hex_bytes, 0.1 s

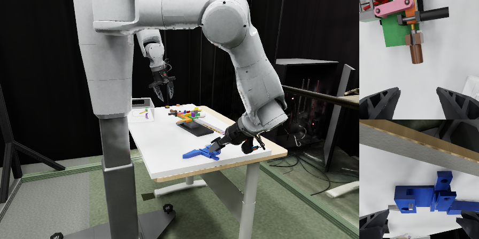R 144 376 807, -49 71 51, -72 0 -69, 78. L -71 290 1233, 23 97 11, -88 25 -40, 40. Camera 422, 0 32 95, 100 0 0

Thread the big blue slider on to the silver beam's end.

7FE7FA7F98008008000178008008008008008007D4
